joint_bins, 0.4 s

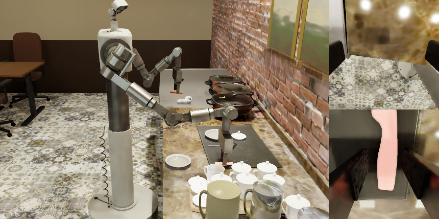R joints 144 -67 -108 -46 28 98 4, 567 -477 29, 0 0 -100, -12 -99 0, 37. L joints -118 -89 106 -107 -12 135 -22, 472 415 187, -3 0 -100, 0 -100 0, 94. Torso joints 371. Base. Head -25 49. Camera -21 -2005 922, 15 93 -34, 99 -16 0

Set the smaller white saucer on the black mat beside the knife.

100 149 154 70 156 158 136 99 128 128 128 128 128 128 128 255 128 128 128 129 128 128
